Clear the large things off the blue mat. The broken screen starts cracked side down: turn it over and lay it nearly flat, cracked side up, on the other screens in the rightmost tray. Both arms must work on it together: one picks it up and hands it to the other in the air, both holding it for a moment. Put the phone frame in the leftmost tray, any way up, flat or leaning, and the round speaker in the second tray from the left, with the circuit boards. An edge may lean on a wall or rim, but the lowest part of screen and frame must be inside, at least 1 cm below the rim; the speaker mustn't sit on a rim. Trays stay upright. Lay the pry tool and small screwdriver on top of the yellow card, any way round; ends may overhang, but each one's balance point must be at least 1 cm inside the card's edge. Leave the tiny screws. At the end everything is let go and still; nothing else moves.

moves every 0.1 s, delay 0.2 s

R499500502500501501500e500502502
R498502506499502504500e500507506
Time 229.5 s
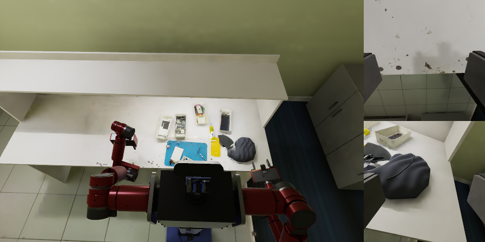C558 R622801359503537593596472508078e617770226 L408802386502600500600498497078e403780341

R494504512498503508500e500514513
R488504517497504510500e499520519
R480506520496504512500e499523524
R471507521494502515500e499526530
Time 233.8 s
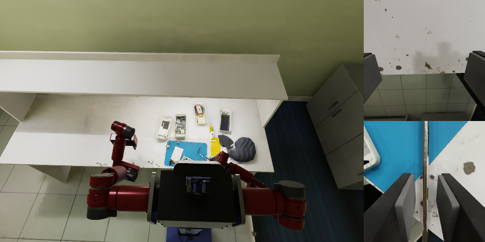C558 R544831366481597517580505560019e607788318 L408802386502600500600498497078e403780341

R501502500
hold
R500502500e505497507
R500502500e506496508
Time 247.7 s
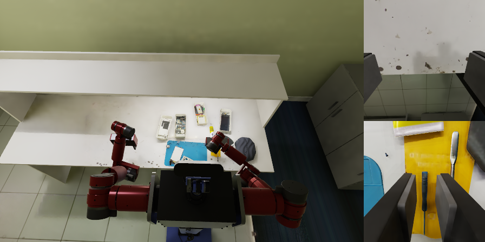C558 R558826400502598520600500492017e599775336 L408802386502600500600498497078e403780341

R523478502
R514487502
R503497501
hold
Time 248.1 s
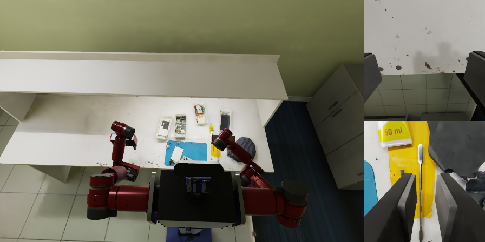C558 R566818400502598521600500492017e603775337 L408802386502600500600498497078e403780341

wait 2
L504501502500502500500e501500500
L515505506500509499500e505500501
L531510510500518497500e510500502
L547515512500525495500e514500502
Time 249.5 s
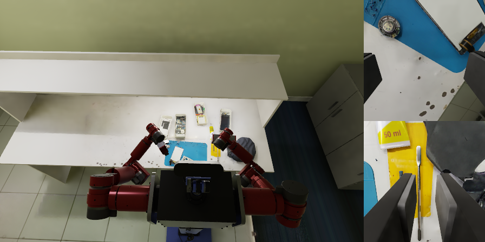C558 R566818400502598521600500492017e604775337 L476820386523597492530485406078e423778343

L573512465505535490500e526493499
L564511465505531492500e525493499
L553509468505527493500e522493499
L540506474505521494500e517494499
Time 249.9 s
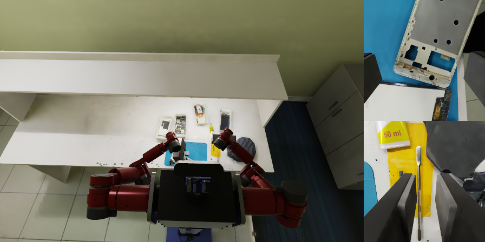C558 R566818400502598521600500492017e604775337 L508826370530594484474492404078e434776342

L529504480503515496500e512496499
L515502488502509498500e507497499
L505500496501503499500e502500499
hold
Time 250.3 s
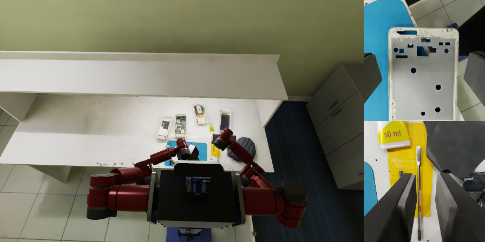C558 R566818400502598521600500492017e604775337 L520828361532593482451500413078e439774342

hold
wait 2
L501501500
L501502500
L500502500
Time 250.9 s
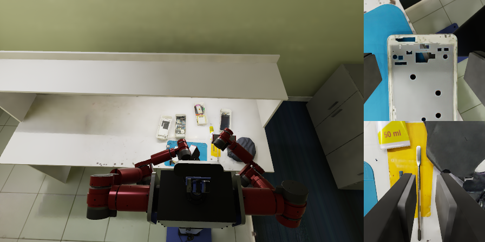C558 R566818400502598521600500492017e604775337 L521828361532593482451500413078e440774341

L500503500e509506488
L500503500e510507486
L503502497
L501502499
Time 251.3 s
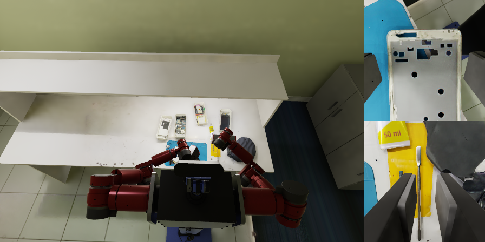C558 R566818400502598521600500492017e604775337 L521829361532593482451500413078e441775339

L500502500
L500502500
L500502500e505503493
L500502500e506503492
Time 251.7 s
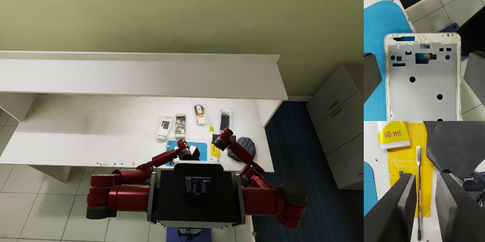C558 R566818400502598521600500492017e604775337 L521830361532593482451500413078e443776337

L502501498
L500502500
L500502500
L500502500
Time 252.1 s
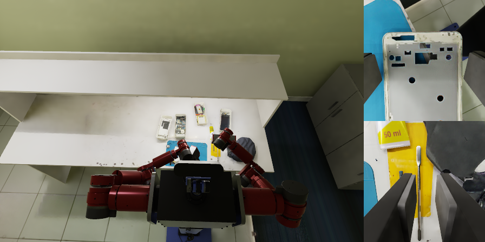C558 R566818400502598521600500492017e604775337 L521830361533593482451500413078e444777336

L500502500
L500502500
L500502500
L500502500
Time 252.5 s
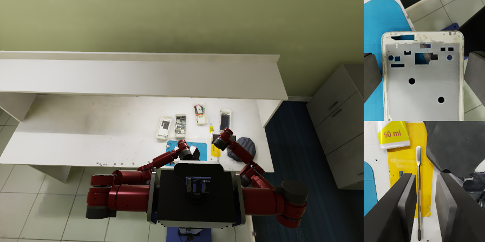C558 R566818400502598521600500492017e604775337 L521831361533593482451500413078e444777336

L500502500
L500500500
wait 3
L500500500500500500483
L500500500500500500483
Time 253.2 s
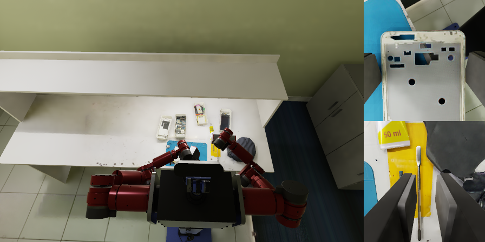C558 R566818400502598521600500492017e604775337 L521831361533593482451500413078e444777336

L500500500500500500488
L500500500500500500488
L500500500500500500488
L500490500
